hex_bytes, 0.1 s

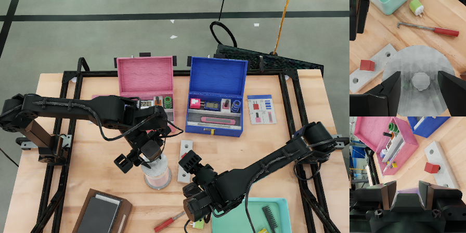R 39 868 243, -44 60 67, 55 77 -33, 36. L -76 830 235, 35 87 -36, -71 0 -70, 35. Camera 1033, -1 91 42, 100 1 0

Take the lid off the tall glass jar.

8008008008008008008A07FC8008088067EE808F4A
